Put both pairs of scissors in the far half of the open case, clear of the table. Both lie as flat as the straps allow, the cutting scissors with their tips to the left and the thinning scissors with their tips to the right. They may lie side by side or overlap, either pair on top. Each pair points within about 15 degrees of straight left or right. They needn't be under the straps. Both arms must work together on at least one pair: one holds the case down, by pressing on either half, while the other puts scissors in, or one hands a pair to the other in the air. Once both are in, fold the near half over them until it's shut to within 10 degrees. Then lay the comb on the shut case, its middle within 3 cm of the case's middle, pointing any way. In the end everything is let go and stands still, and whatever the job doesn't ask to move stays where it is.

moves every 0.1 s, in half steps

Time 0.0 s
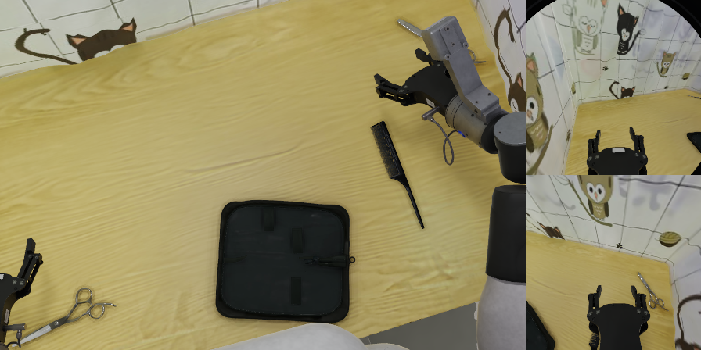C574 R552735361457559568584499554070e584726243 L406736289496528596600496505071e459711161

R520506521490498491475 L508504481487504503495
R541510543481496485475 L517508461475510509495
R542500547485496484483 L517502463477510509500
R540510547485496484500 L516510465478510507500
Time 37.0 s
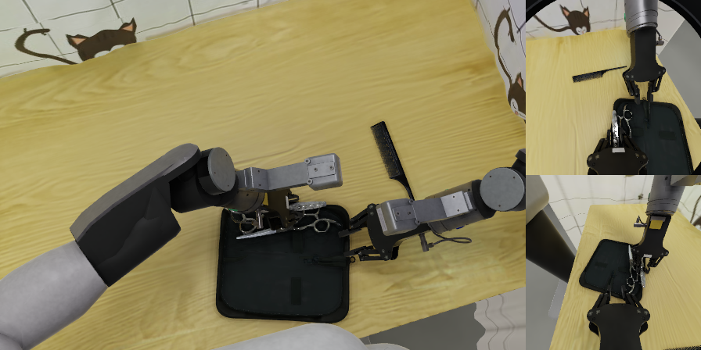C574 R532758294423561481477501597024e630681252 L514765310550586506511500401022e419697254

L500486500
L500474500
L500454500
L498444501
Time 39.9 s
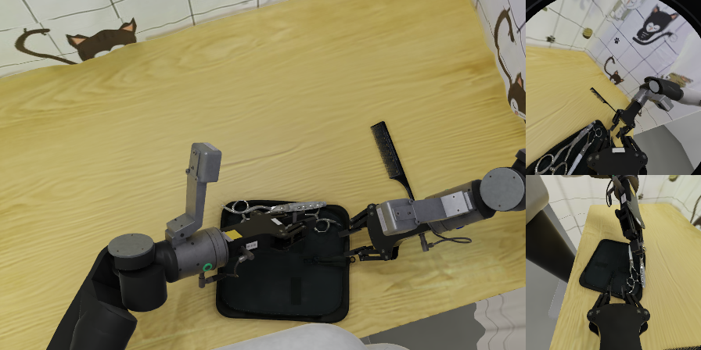C574 R532758294423561481477501597024e630681252 L515741299585539535553430452022e423719203

L417536458457454484500e516490378
L416542447458458486500e515478384
L418544440459462490500e514468390
L421546432460466495500e513462400
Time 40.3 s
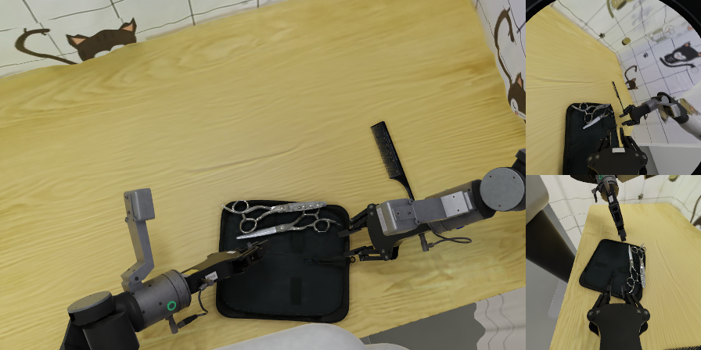C574 R532758294423561481477501597024e630681252 L498749289576544547554417490022e426714181

L427542425462472497500e511456408
L436538421463476500500e509452418
L444534423467480500500e506452430
L455526428471484501500e506454442
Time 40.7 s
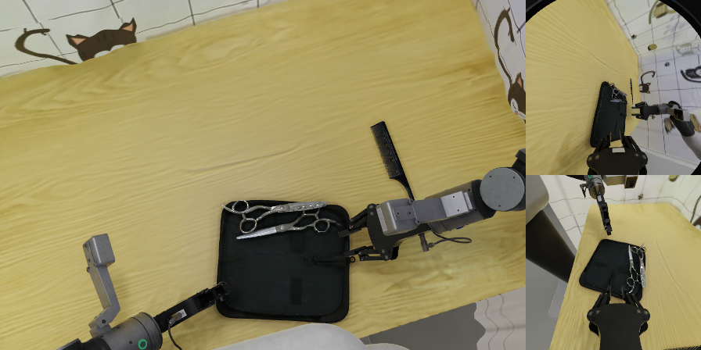C574 R532758294423561481477501597024e630681252 L486755275569555547552417519022e427706166

L462522436475486502500e503458451
L472516446479490501500e502464464
L481512460485494501500e502474474
L489508475492498500500e501484486
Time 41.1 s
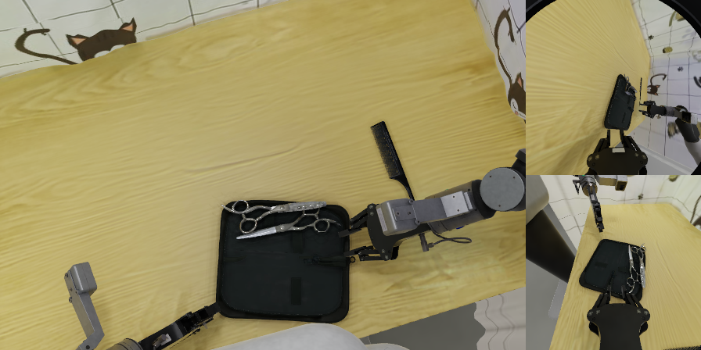C574 R532758294423561481477501597024e630681252 L481758266566561544551421533022e428700159

L497504487e501492494
L497502495
L499502498
L500502498
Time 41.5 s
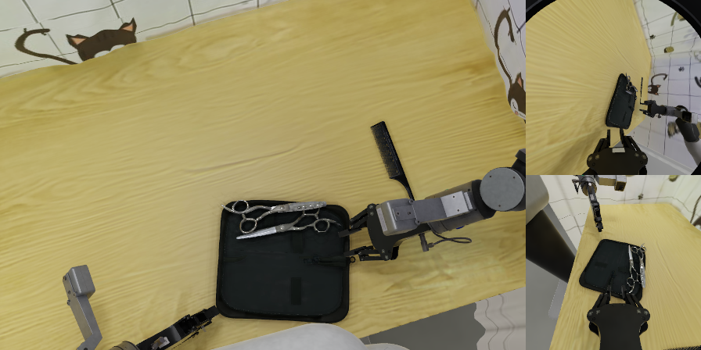C574 R532758294423561481477501597024e630682252 L480758265566561544551421533022e428699159

L501502496
L501502496
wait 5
R471498508504500491496
R443496515506500483500
R437484516507498489500
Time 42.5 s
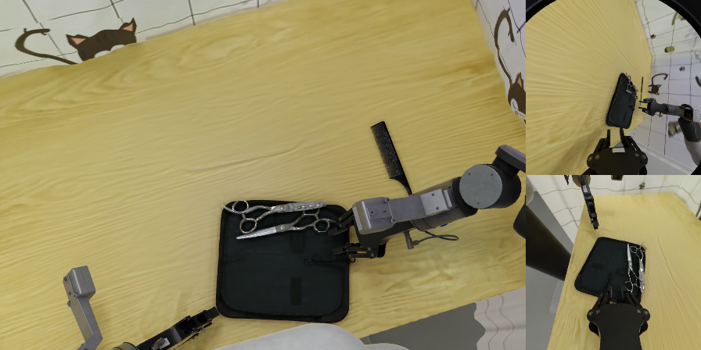C574 R526759295428567483478501597022e627686254 L480758265566561543551421534022e428699159

R436484518507498489500
R438492518506498485500
R437488514507498489500
R458488511505498495500
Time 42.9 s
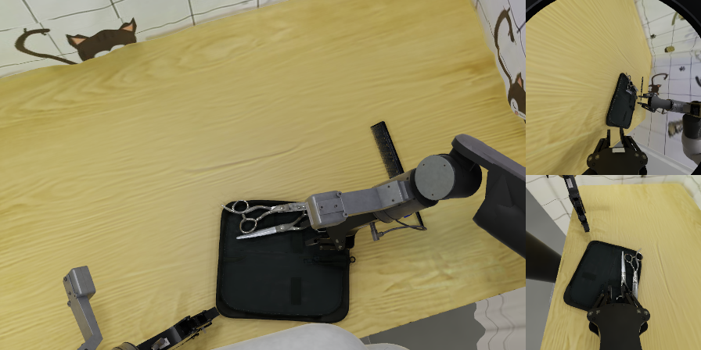C574 R516758298436575485477500597022e621695260 L480758265566561543551421534022e428699159

R468496507503498495500
R471504508502498492500
R468502507501498494500
R475502509
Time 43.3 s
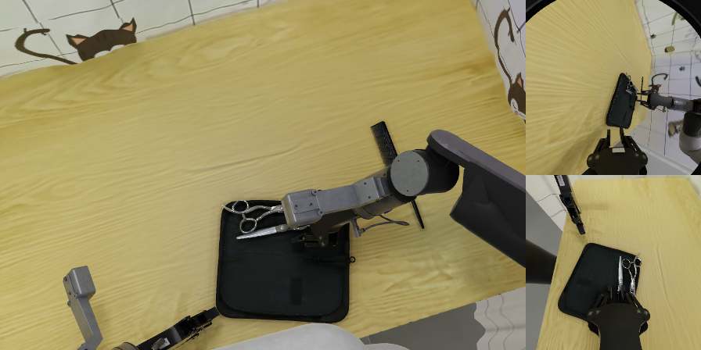C574 R511759300439578485476500597022e617700263 L480758265566561543551421534022e428699159

R480502506503500497500
R487504503
R485502501501500496500
R487502501
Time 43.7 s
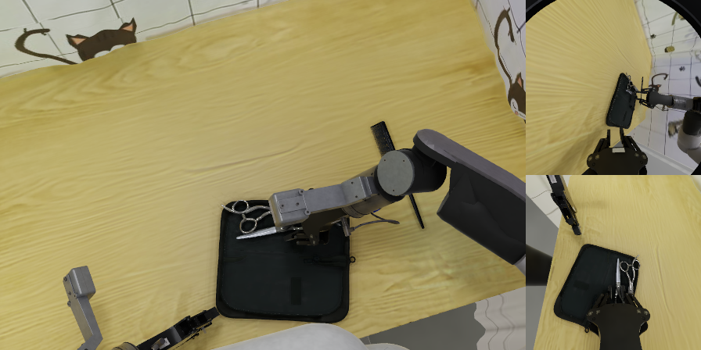C574 R508760300442580486477500597022e614702265 L480758265566561543551421534022e428699159

R485502503500498498500
R491504504
R493500503
hold
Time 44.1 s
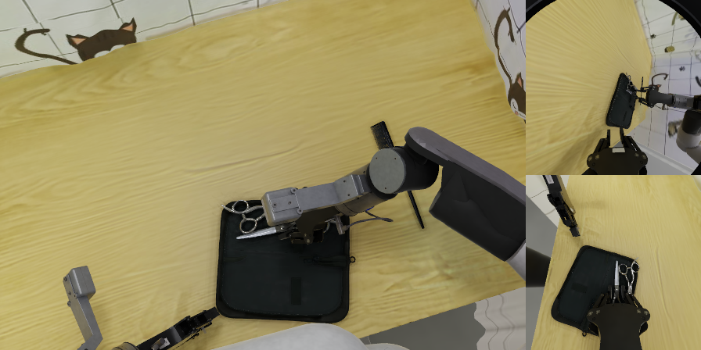C574 R506760301442580486476500597022e612703267 L480758265566561543551421534022e428699159

hold
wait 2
R500512498500500498500
R500522500
R500516500
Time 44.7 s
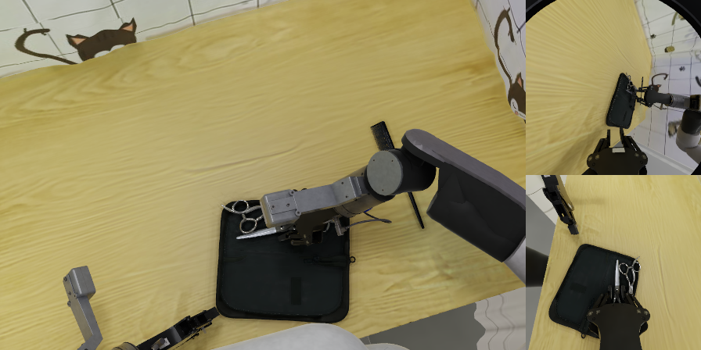C574 R506762301443581486476500597022e612704267 L480758265566561543551421534022e428699159

R500514500
R500514500
R500512498
R500506498499502498478
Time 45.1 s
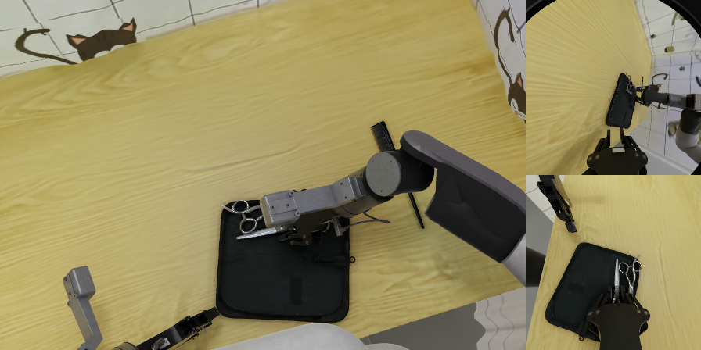C574 R506764301443581486476500597017e611704266 L480758265566561543551421534022e428699159

R500504498500502498478
R500500498500500500488
R500500498500498502489
R500500498500500500489
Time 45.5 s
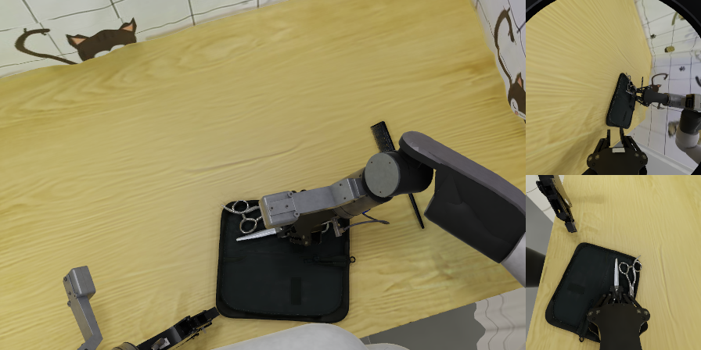C574 R506765301443581486476500597011e611704266 L480758265566561543551421534022e428699159

R501500496500500500490
R497496493500496500490
R496498491
R494498492500496500490
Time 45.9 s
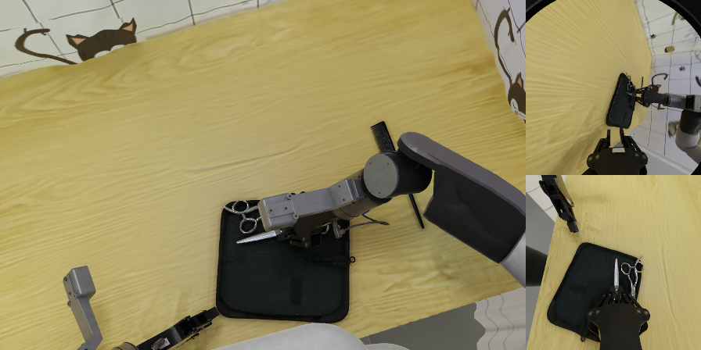C574 R506765300444582485474500597011e611704267 L480758265566561543551421534022e428699159

R492500492500496500490
R492500492500494500490
R495500495
hold
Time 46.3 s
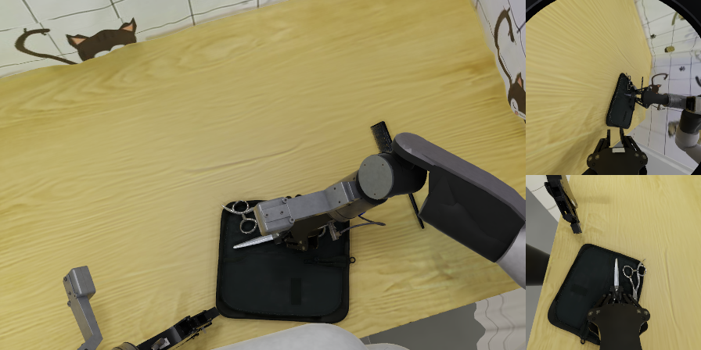C574 R505765298445582483472500596011e610705267 L480758265566561543551421534022e428699159

hold
hold
R500500502500504502490
R500502502500508502490
R501502502500506500514
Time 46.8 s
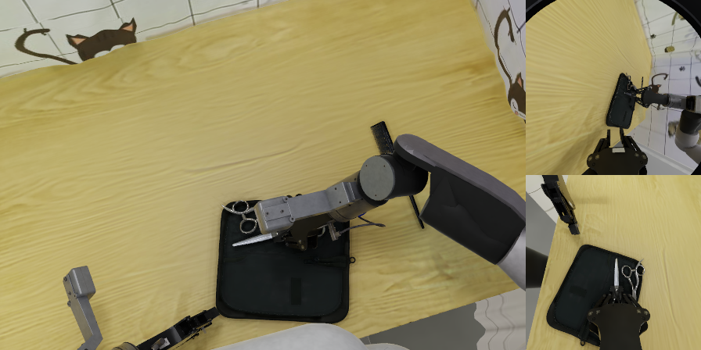C574 R505765299443581485474500597012e610705267 L480758265566561543551421534022e428699159

R502502499500502500508
R500502498500500500506
hold
hold
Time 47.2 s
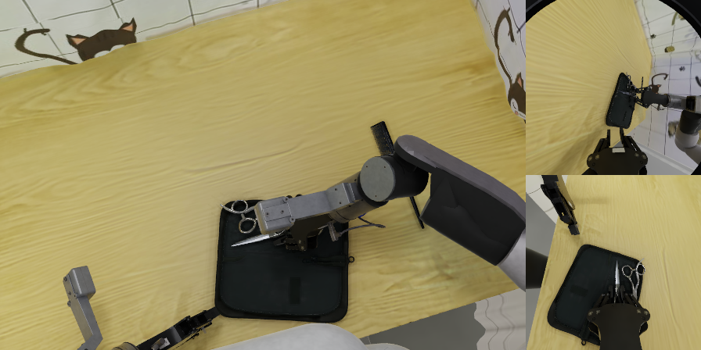C574 R505764299443581485474500597019e610705266 L480758265566561543551421534022e428699159

hold
R502488500
R502476500
R503468513500506500500
R506468526502512500500
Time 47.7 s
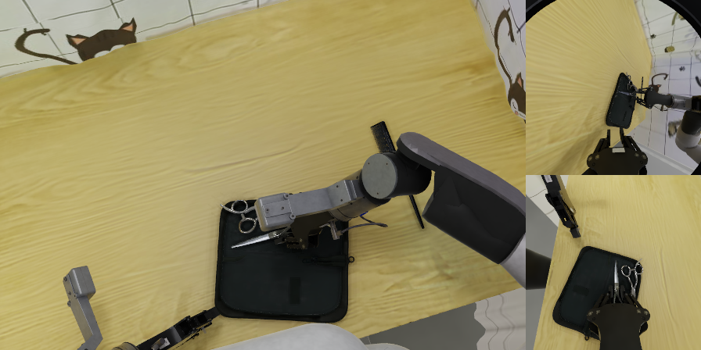C574 R505761300443581486477501597019e611704267 L480758265566561543551421534022e428699159

R509478533501512502500
R510488529501510502500
R510496527500510500500
R507496516500506500500
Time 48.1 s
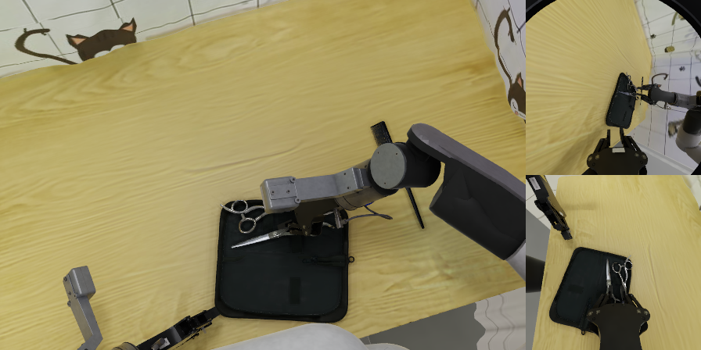C574 R506759305442581490483500599019e612704266 L480758265566561543551421534022e428699159

R505500514500506500500
R505502514
R505504514500506502500
R503502515500506502500
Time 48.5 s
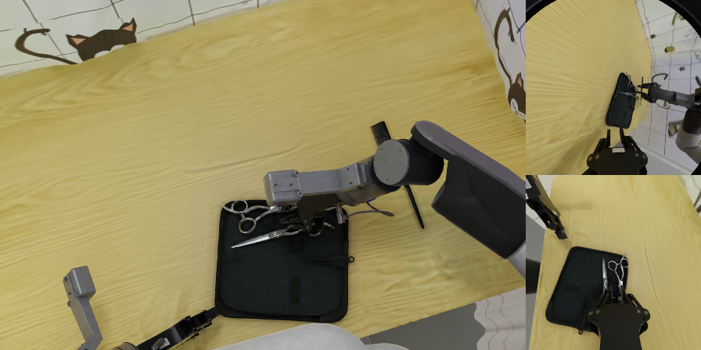C574 R507759307441581492487500599019e612704266 L480758265566561543551421534022e428699159

R505502514
R503502513500506500500
R502498509
hold
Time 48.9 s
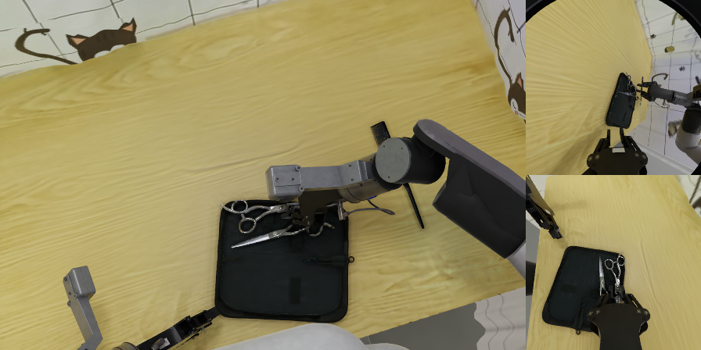C574 R508760309441581494490500599019e612704266 L480758265566561543551421534022e428699159

hold
hold
hold
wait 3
R497506503500502500505
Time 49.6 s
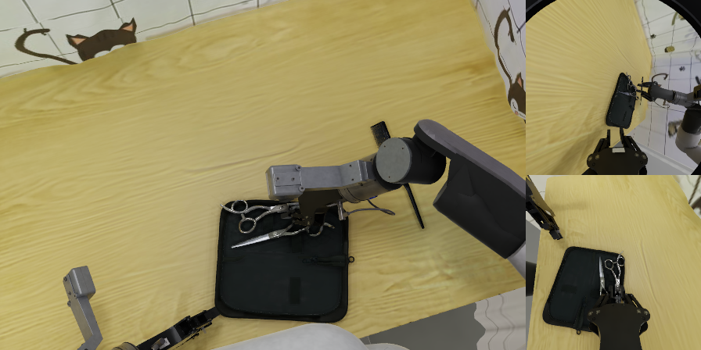C574 R508760309441581494490500600019e612704265 L480758265566561543551421534022e428699159

R494510507500504500505
R495516505
R498522500
R499516498
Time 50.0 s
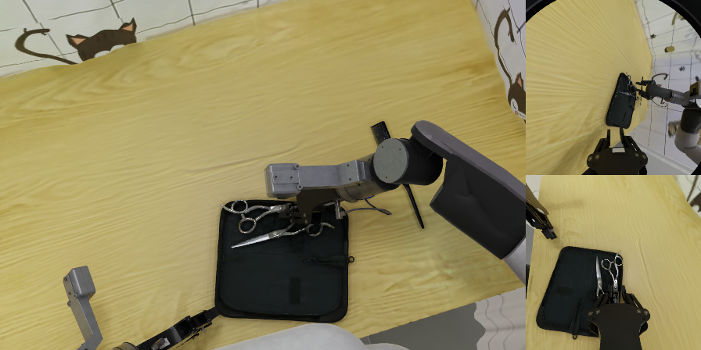C574 R507762310441581495492500600023e611705265 L480758265566561543551421534022e428699159

R500512498
R499510498
R499510498500500500476
R499506496500500500476
